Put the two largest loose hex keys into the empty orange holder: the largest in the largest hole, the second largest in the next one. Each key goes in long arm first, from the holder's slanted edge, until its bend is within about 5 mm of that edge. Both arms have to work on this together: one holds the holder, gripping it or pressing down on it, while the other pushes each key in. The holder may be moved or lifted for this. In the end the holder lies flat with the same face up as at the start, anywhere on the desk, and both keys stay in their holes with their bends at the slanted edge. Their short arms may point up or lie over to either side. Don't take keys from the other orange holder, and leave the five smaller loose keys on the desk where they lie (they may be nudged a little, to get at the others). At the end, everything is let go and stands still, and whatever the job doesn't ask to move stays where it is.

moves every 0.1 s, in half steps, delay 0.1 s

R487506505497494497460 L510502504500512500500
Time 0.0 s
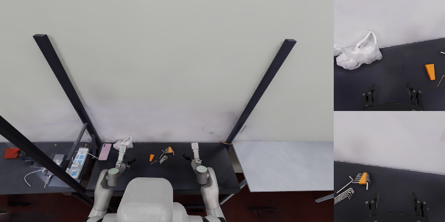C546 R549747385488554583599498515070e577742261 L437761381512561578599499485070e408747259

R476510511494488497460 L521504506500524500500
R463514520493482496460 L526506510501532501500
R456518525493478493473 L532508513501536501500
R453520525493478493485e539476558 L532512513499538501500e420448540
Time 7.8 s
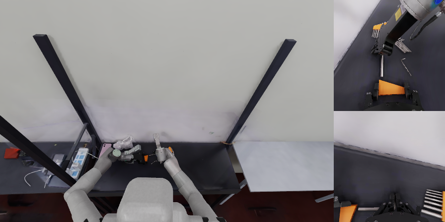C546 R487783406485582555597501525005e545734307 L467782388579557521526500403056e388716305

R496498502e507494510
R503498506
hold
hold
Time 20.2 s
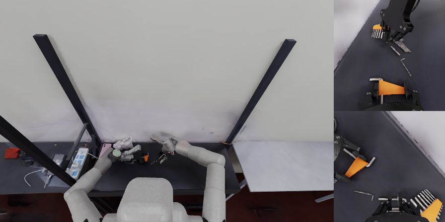C546 R493776397468591527564500577013e569682334 L467782388579557521526500403056e388716305

R524498503510502512500
R520498502509502511500
R520500502509502511500
R519500503512500514500
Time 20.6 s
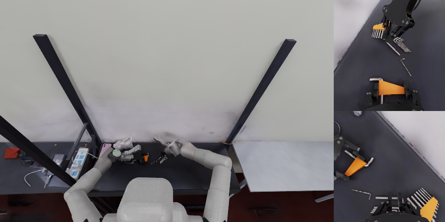C546 R496775398460585533564500577013e577683331 L467782388579557521526500403056e388716305

R516502501506502508500
R514506497
R507502498
R507502501
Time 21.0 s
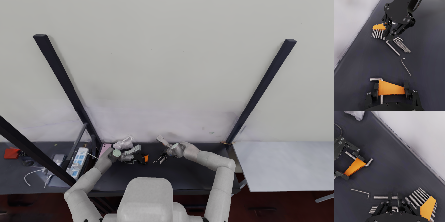C546 R497775398456582536564501577013e581684329 L467782388579557521526500403056e388716305

R507502501
R506502503
R506502503
R506502503
R507502501
R507502501
R504500501
R504500501
R504500501
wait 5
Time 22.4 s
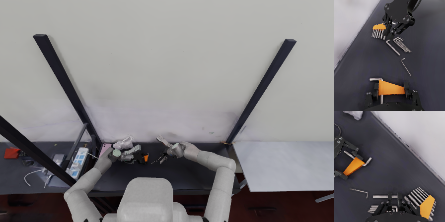C546 R498775398456582537565500576013e581684329 L467782388579557521526500403056e388716305

hold
R498520490
R495540482
R496544480
R497538486
R498524496
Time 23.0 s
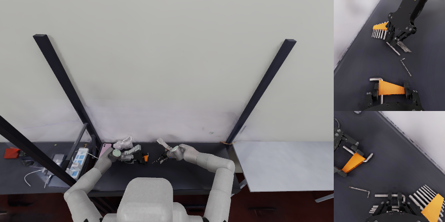C546 R497781395456582537565501576013e580687329 L467782388579557521526500403056e388716305

R500516497
R494506503
R490502507
R482500508
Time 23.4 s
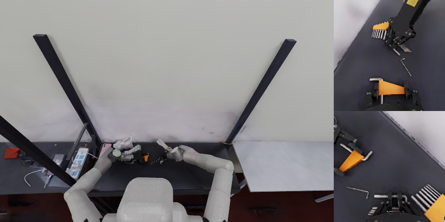C546 R497784395456582537565500576013e579688329 L467782388579557521526500403056e388716305

R476502508
R472500507
R472500504
R473500500e486514503
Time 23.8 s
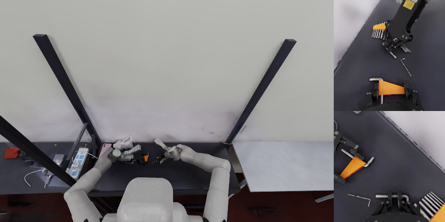C546 R493784397456582537565500576013e576689331 L467782388579557521526500403056e388716305

R474502498e489516500
R483502498
R493502499
R504494498
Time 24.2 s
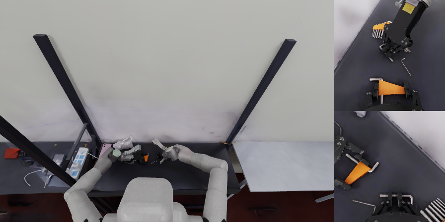C546 R489784397456582537565501576013e574691331 L467782388579557521526500403056e388716305

R510486498
R513476501
R514472505
R526468510
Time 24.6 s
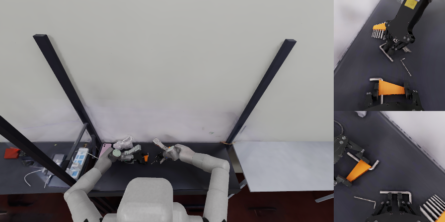C546 R491781396456582536565501576013e576690330 L467782388579557521526500403056e388716305

R535466513
R532472516
R522480512
R512490505
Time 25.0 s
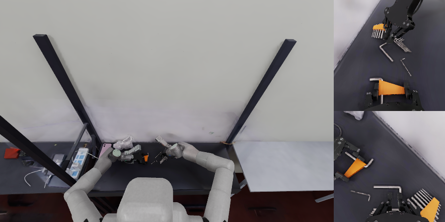C546 R496776398456582536565501576013e580686329 L467782388579557521526500403056e388716305

R503496503
hold
hold
R499512510
R499522516
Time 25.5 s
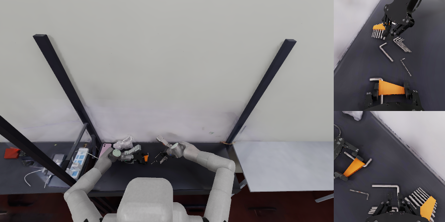C546 R497776399456582537565501576013e581686329 L467782388579557521526500403056e388716305

R499528516
R498526511
R497516506
R499512501
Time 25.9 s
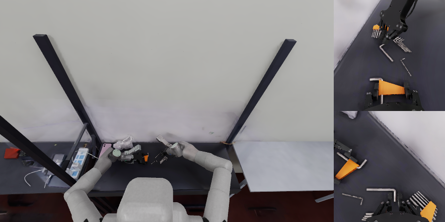C546 R497780401456582537565500576013e578688330 L467782388579557521526500403056e388716305

R500514503
R499518504
R499518504
R499514501
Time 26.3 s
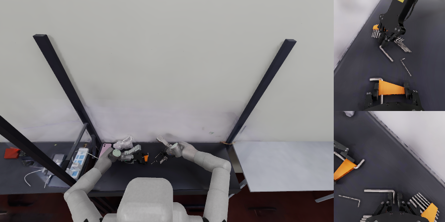C546 R497782402456582537565500576013e576689330 L467782388579557521526500403056e388716305

R500512500
R499506499500502500488
R499504499500502500488
R497502497500500500495
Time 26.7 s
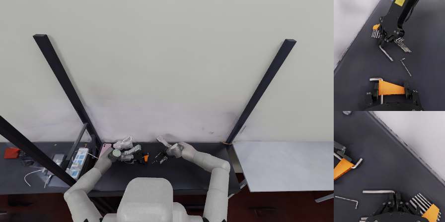C546 R497784403457582537565500576005e576690330 L467782388579557521526500403056e388716305

hold
hold
hold
hold
R499500499
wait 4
R500490500
R500480500
R499464501501512501498
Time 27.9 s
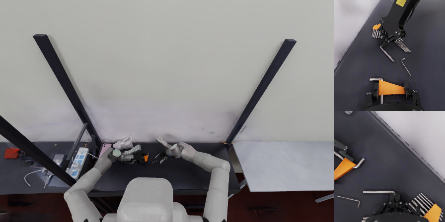C546 R496783402457582537565500576003e576690330 L467782388579557521526500403056e388716305

R499456501501522501498
R490460491501528501498
R484464485501534501498
R475486474499536501498
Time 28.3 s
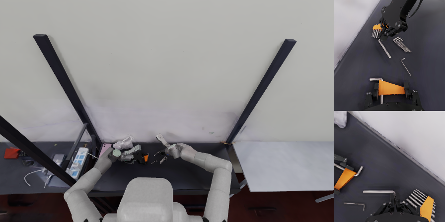C546 R496776401464582545578499563004e578690330 L467782388579557521526500403056e388716305

R469504472499534501498
R466520472499532501498e470552497
R469524477499528501498e467552497
R478524480497522503498
